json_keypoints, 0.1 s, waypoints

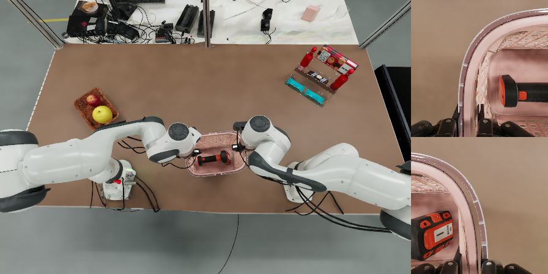R 92 -178 204, -2 -1 -100, 9 -100 1, 21. L 55 108 205, -1 0 -100, 13 -99 0, 20. Camera -183 7 1174, 34 1 -94, 2 -100 0
{"right": {"points": [94.0, -176.9, 324.1, 90.0, -157.7, 204.0, 93.7, -198.5, 204.3]}, "left": {"points": [56.2, 107.8, 325.1, 58.0, 88.4, 205.0, 52.9, 127.9, 205.1]}}

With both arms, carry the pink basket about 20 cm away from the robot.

{"right": {"points": [114.9, -175.6, 386.0, 113.7, -165.8, 266.0, 116.0, -185.7, 266.0]}, "left": {"points": [78.0, 116.0, 387.1, 79.4, 103.3, 267.4, 77.3, 123.2, 266.9]}}
